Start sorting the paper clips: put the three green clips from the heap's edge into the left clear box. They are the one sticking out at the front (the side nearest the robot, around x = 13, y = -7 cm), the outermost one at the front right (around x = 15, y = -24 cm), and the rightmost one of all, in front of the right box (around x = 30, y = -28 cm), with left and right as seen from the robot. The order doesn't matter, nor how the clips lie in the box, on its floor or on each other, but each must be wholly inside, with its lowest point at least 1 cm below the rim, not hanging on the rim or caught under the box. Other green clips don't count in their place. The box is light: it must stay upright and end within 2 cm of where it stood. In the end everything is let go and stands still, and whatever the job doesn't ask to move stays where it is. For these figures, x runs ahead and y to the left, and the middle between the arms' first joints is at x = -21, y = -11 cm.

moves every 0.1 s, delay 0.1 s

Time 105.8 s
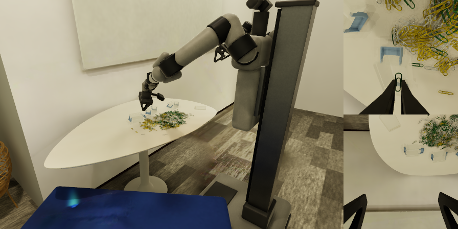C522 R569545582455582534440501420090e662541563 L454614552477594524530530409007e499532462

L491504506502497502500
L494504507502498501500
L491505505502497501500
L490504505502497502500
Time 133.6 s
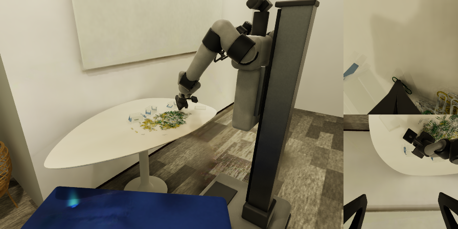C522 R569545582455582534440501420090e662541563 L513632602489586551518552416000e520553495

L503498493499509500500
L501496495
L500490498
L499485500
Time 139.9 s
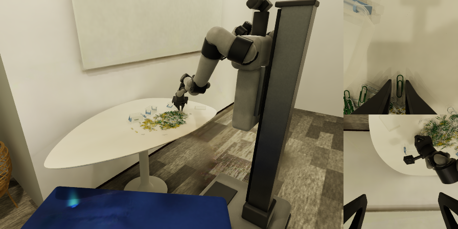C522 R569545582455582534440501420090e662541563 L514632598507594535598500480015e531561503

hold
hold
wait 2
L500496500
L500491499
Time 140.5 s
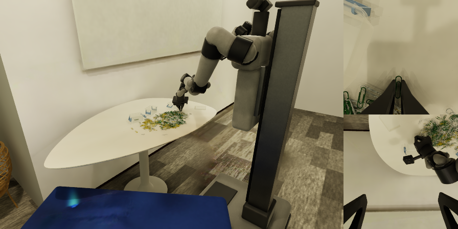C522 R569545582455582534440501420090e662541563 L515632598507594534598500481007e532561504

L500482500
L501475501
L500480503
L499490502
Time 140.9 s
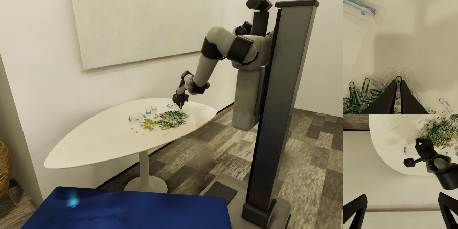C522 R569545582455582534440501420090e662541563 L515626597506594534598500482007e530561503

hold
hold
L502499500
L502498501
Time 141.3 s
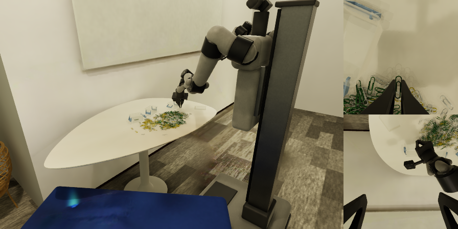C522 R569545582455582534440501420090e662541563 L514625597506594534598501482007e530560503

hold
hold
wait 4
L489488493498504502500
L478475486496507504500
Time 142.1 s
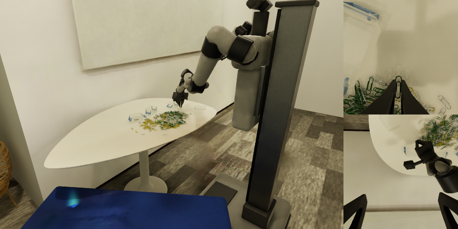C522 R569545582455582534440501420090e662541563 L515624597507594533598500480007e528559502

L466472484496509507500
L464478483496510509500
L471486484496509507500
L470493483496509507500
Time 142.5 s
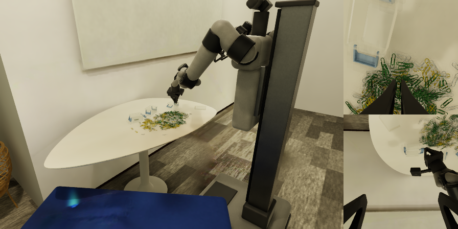C522 R569545582455582534440501420090e662541563 L505616591503596526594506467007e519552498

L467495483496510507500
L469498483496509507500
L467498482497509508500
L467499482497511508500
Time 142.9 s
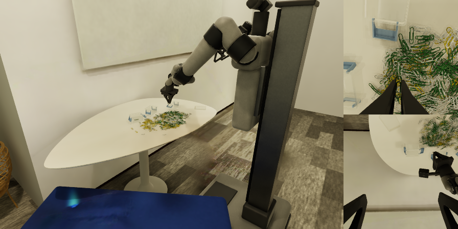C522 R569545582455582534440501420090e662541563 L494614584498598521589511455007e513546493

L466499482497510508500
L465499482498510509500
L466499481498511509500
L467500480498510508500
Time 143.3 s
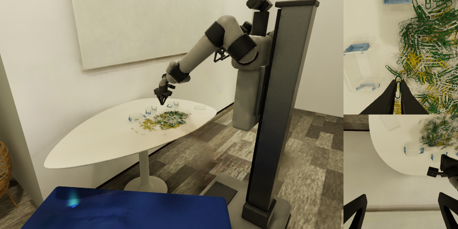C522 R569545582455582534440501420090e662541563 L482614577491598518579518442007e508542487

L466499481498511509500
L466498482498512509500
L467498483499511509500
L466498482500511510500
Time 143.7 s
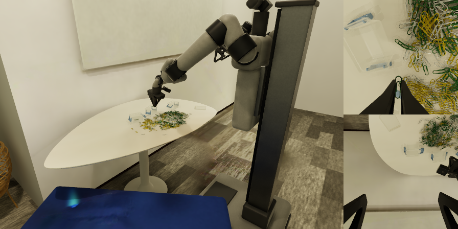C522 R569545582455582534440501420090e662541563 L470614570484597517567523430007e504539480

L465500481500511510500
L466500481500511509500
L465500482500511509500
L466500483501511510500
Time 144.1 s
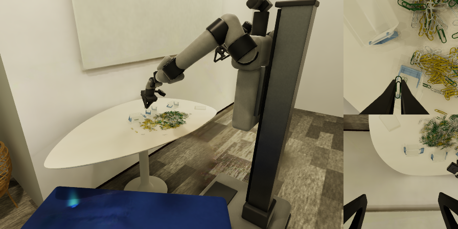C522 R569545582455582534440501420090e662541563 L458615563476595520552530420007e501536474

L472501485501509508500
L479507490501505504500
L485512494501503502500
L491514497
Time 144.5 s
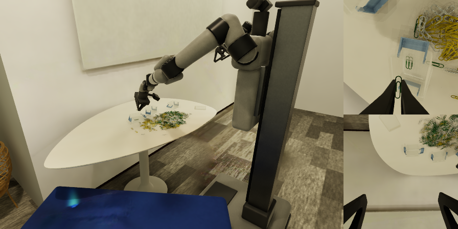C522 R569545582455582534440501420090e662541563 L447616557470593523541534415007e500535471

L499513500
L501512502
L500509503
L501510502
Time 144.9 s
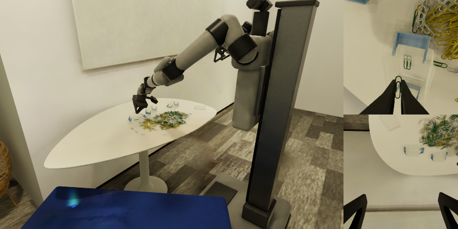C522 R569545582455582534440501420090e662541563 L445620556470593523540534415007e501537472

L502510502
L501508502
L501507503
L501507502
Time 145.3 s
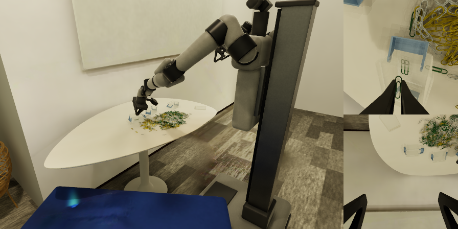C522 R569545582455582534440501420090e662541563 L445623556470593523540534415007e502539473

L502507502
L502506502
L501504502
L501502502
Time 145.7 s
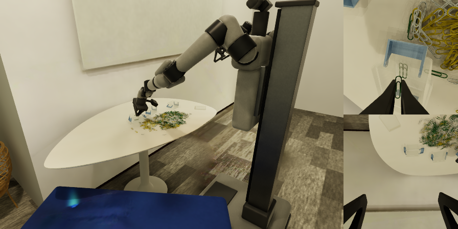C522 R569545582455582534440501420090e662541563 L445625556470593523540534415007e502539474

L501502502
L501502501
L501502501
hold
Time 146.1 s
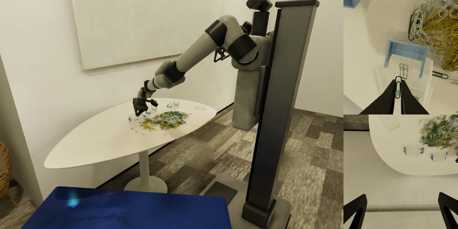C522 R569545582455582534440501420090e662541563 L445625556470592523540535415007e502540474

hold
hold
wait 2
L500500500500500501510
L500500500500500501510
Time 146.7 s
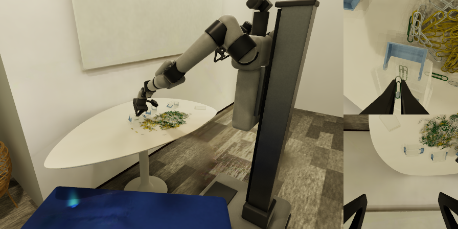C522 R569545582455582534440501420090e662541563 L445625556470592524540535415009e502540474

L500500501500500500506
hold
hold
hold
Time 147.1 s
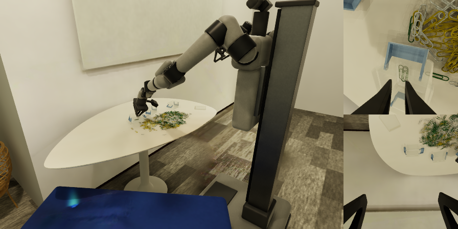C522 R569545582455582534440501420090e662541563 L445625557470592524539535415016e502540474

L500496500
L500491500
L500485500
L498482498
L497479498
L498479498
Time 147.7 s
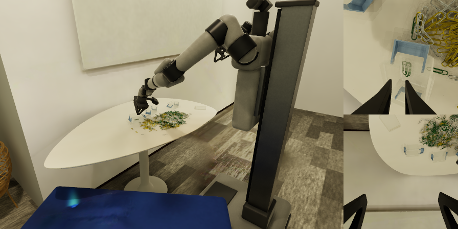C522 R569545582455582534440501420090e662541563 L446620557470592525539536415016e501538472

L501481496
L501481494
L503481493
L504480491
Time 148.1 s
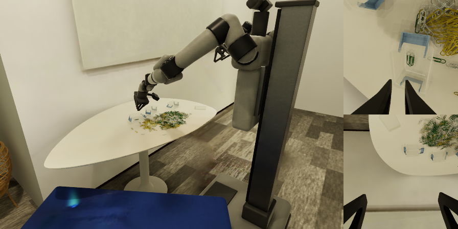C522 R569545582455582534440501420090e662541563 L447614556470592525538536415016e500534468

L507480490
L507480489
L503488492
L499495496
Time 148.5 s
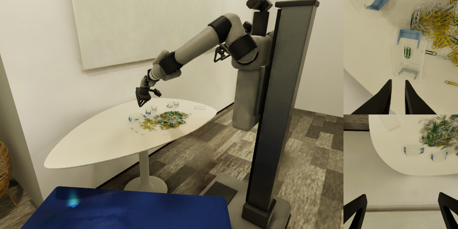C522 R569545582455582534440501420090e662541563 L451607554470592525538536415016e498530462

L499499497
L499500497
L499499497
L499499497
L499499498
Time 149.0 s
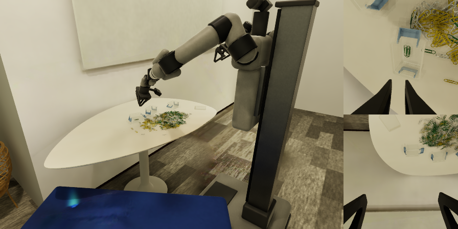C522 R569545582455582534440501420090e662541563 L451606553470592525538536415016e498529462

hold
hold
hold
hold
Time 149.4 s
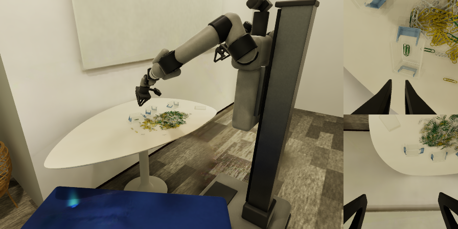C522 R569545582455582534440501420090e662541563 L451606553470592525539535415016e498529462

hold
hold
hold
hold
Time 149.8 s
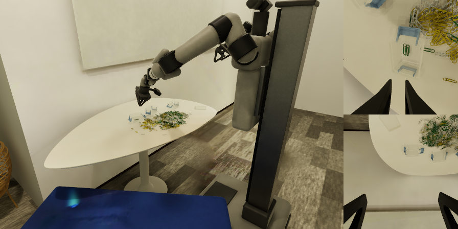C522 R569545582455582534440501420090e662541563 L451606553470592525539535415016e498529462

hold
hold
hold
hold
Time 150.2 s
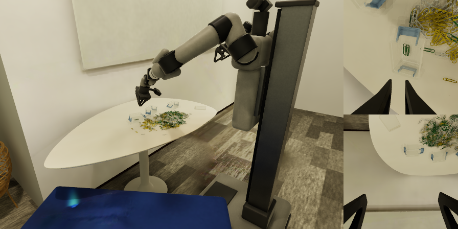C522 R569545582455582534440501420090e662541563 L451606553470592525539535415016e498529462

done
